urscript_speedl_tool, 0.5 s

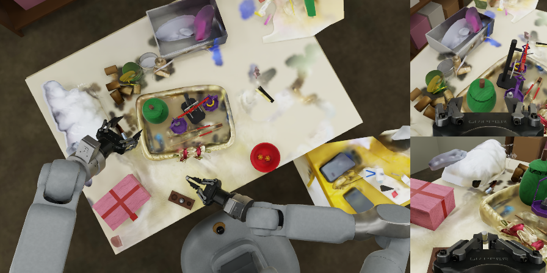R -56 1162 -74, -76 53 38, 45 0 89, 9. L -220 1010 99, 36 76 53, 83 0 -56, 69. Camera 1263, 0 100 6, 100 0 0

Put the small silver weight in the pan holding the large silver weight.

speedl(in_tool([0.055, 0.103, 0.046, -0.29, 0.00, 0.18]), a=5) # right
rq_move(255) # right
speedl(in_tool([0.000, 0.000, 0.000, 0.00, 0.00, 0.00]), a=5) # left
rq_move(78) # left
